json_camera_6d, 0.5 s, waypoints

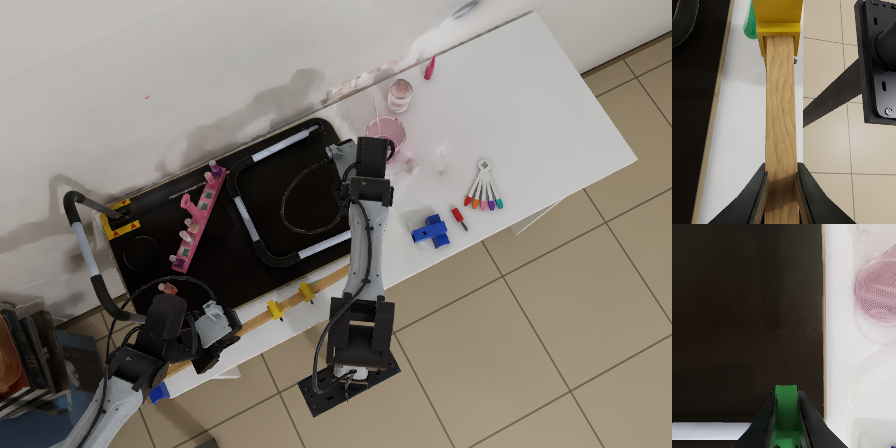R 33 -75 1183, -15 -11 98, 90 -43 9, 12. L -207 221 1116, 63 -1 78, 49 78 -39, 16. Camera 1249, 0 -26 -97
{"right": {"position": [0.033, -0.075, 1.183], "rotation": [-0.412, -0.897, -0.162, 0.899, -0.429, 0.086], "gripper": 0.012}, "left": {"position": [-0.207, 0.221, 1.116], "rotation": [0.603, -0.627, -0.493, 0.490, 0.779, -0.392], "gripper": 0.016}}

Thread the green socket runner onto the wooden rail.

{"right": {"position": [0.059, -0.059, 1.155], "rotation": [-0.306, -0.705, -0.639, 0.876, -0.472, 0.101], "gripper": 0.008}, "left": {"position": [-0.206, 0.221, 1.116], "rotation": [0.601, -0.631, -0.491, 0.488, 0.775, -0.400], "gripper": 0.000}}
